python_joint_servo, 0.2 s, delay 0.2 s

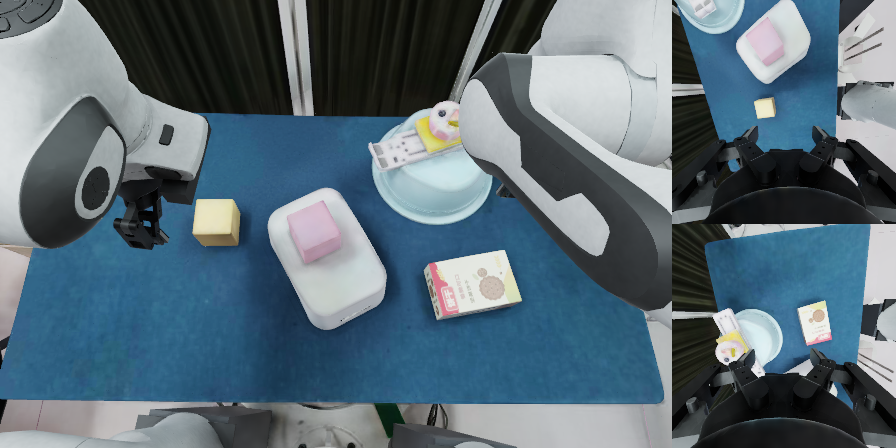R joints 2 -15 3 -137 -1 123 49, 458 -214 276, 2 -2 -100, -100 -2 -2, 85. L joints -1 -41 -1 -153 1 113 44, 333 241 307, 1 3 -100, -100 3 -1, 85. Camera 114 2 849, 37 3 -93, 9 -100 1
right.servo_j([0.028, -0.264, 0.057, -2.395, -0.013, 2.150, 0.856])
right.gripper.move(0.085)
left.servo_j([-0.019, -0.717, -0.019, -2.669, 0.013, 1.964, 0.774])
left.gripper.move(0.085)

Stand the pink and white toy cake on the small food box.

right.servo_j([0.054, 0.220, 0.084, -1.931, -0.022, 2.148, 0.922])
